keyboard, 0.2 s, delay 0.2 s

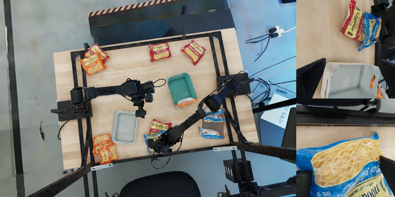R 60 1422 -73, -30 91 -29, -94 -33 -8, 72. L -29 1293 122, 25 82 -52, 6 -55 -84, 79. Camera 1448, 0 99 15, 100 0 0

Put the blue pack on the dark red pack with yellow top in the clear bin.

R> a2 f2 w1 j7 x25
